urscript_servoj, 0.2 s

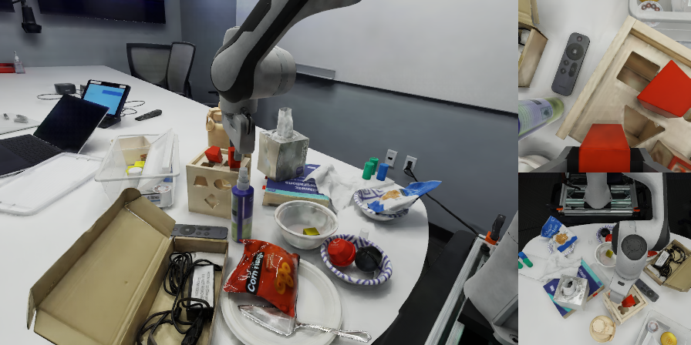R joints 33 28 -21 -115 17 142 -18, 594 128 178, 2 2 -100, 89 -45 1, 27. Camera 81 568 459, 62 -64 -44, -70 -71 6
servoj([0.5755, 0.4836, -0.3752, -2.0155, 0.3054, 2.4777, -0.3135])
rq_move(165)

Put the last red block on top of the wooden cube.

servoj([0.5636, 0.5179, -0.3600, -1.9799, 0.3420, 2.4731, -0.3172])
rq_move(189)
